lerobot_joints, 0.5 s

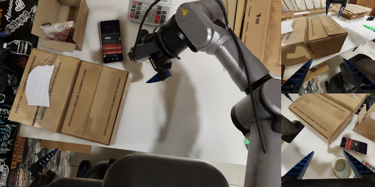R joints -76 -28 60 -52 76 -81 2, 393 27 144, -31 47 -83, 84 55 0, 100. L joints 74 54 -22 -128 -156 29 -74, 76 216 122, 79 -35 -50, -41 -91 0, 100. Camera 170 7 1000, 16 2 -99, 11 -99 0
{"right_j1.pos": -75.7, "right_j2.pos": -27.8, "right_j3.pos": 59.8, "right_j4.pos": -52.2, "right_j5.pos": 76.1, "right_j6.pos": -80.6, "right_j7.pos": 2.1, "right_grip.pos": 99, "left_j1.pos": 73.9, "left_j2.pos": 54.4, "left_j3.pos": -21.9, "left_j4.pos": -128.1, "left_j5.pos": -156.1, "left_j6.pos": 28.5, "left_j7.pos": -73.8, "left_grip.pos": 99}

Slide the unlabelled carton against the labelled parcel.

{"done": true}
